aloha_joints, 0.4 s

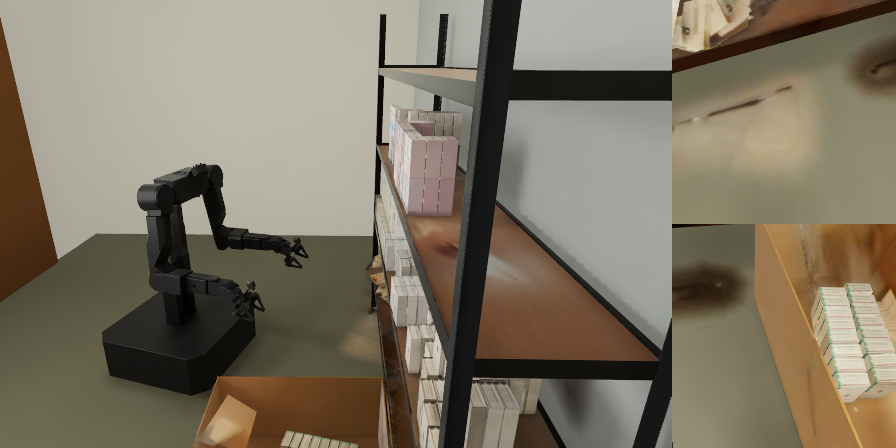R joints -5 8 0 -86 -1 0 34, 602 -267 -140, 83 -8 -54, -2 -99 12, 99. L joints 5 -8 1 86 0 1 -35, 599 277 -138, 83 11 -55, 4 -99 -13, 99. Torso joints 180. Base. Camera 1408 -1709 854, -28 90 -34, 95 30 0
[0.082, -0.138, 0.018, 1.506, 0.000, 0.011, -0.609, 0.99, -0.087, 0.135, -0.008, -1.494, -0.012, 0.004, 0.592, 0.99, 0.180, 0.000, 0.000, 0.000]

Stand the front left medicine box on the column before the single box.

[0.082, -0.138, 0.018, 1.506, 0.000, 0.011, -0.609, 0.99, -0.087, 0.135, -0.008, -1.494, -0.012, 0.004, 0.593, 0.99, 0.180, 0.019, -0.004, 0.021]
